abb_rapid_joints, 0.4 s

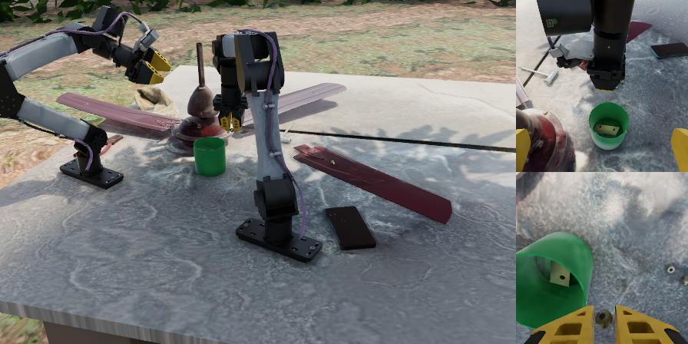R joints 50 114 101 -74 0 28, 255 -11 131, 4 5 -100, 37 -93 -3, 10. L joints -14 38 51 -46 41 23, 171 154 289, 45 -79 -42, -87 -49 1, 93. Camera -837 -781 711, 74 47 -48, 53 -85 -1
T_ROB_R: MoveAbsJ [49.7,114.0,101.5,-74.0,0.0,27.6], vmax, fine, tool0;
T_ROB_R: g_MoveTo 9.6;
T_ROB_L: MoveAbsJ [-14.4,38.4,50.9,-46.0,41.0,23.1], vmax, fine, tool0;
T_ROB_L: g_MoveTo 92.6;

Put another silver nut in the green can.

T_ROB_R: MoveAbsJ [58.6,123.9,113.6,-79.9,0.0,25.5], vmax, fine, tool0;
T_ROB_R: g_MoveTo 0.0;
T_ROB_L: g_MoveTo 93.0;
